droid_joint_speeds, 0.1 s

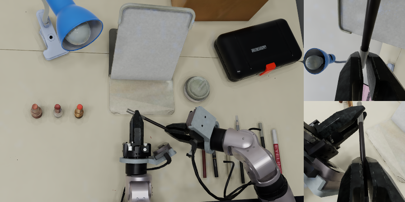R joints -44 -40 19 -13 35 60 40, 311 -20 119, 29 76 -58, 91 -40 -7, 6. L joints -27 11 -58 5 55 59 31, 342 56 116, 97 2 23, 24 -6 -97, 9. Camera 142 206 874, 29 -23 -93, -2 -97 23

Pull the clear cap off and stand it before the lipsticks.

[0.19, -0.16, -0.10, -0.14, 0.03, -0.06, 0.08, 1.00, -0.01, 0.29, 0.15, -0.11, -0.12, -0.19, -0.02, 1.00]
